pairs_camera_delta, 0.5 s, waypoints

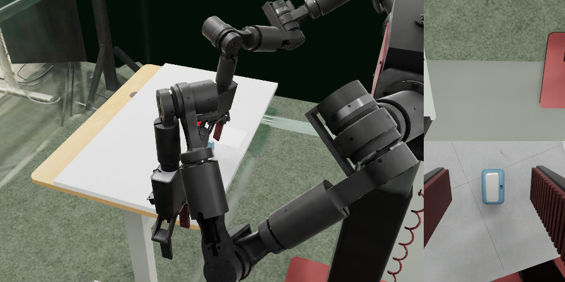R -5 0 1398, -16 69 70, 65 -46 60, 53. L -79 227 1006, 1 82 58, 35 -54 76, 86. Camera 915, 0 -79 -61

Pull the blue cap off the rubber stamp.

R: position x=+4 y=+4 z=+2 rotation rx=+0.2 ry=+0.0 rz=-0.5 grip=-36 | L: rotation rx=-0.1 ry=+0.0 rz=+0.0
